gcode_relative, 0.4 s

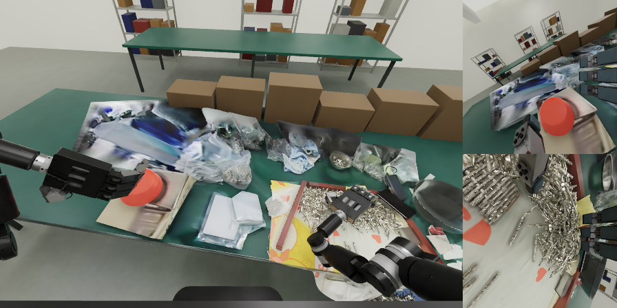R 552 -543 40, 6 -16 -99, 4 99 -15, 114, tips -112 -42 144, -163 -175 128, -136 -195 128, -110 -215 123. L 478 410 385, 90 30 -33, 31 -95 -2, 114, tips -112 41 144, -161 174 129, -136 197 129, -109 215 122. Base. Camera 42 0 884, 72 -1 -70, 0 -100 1

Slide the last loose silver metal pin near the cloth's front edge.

T1 G91 G1 X-2.4 Y-0.8 Z-1.5 A0.0 B0.1 C0.0 S114.0
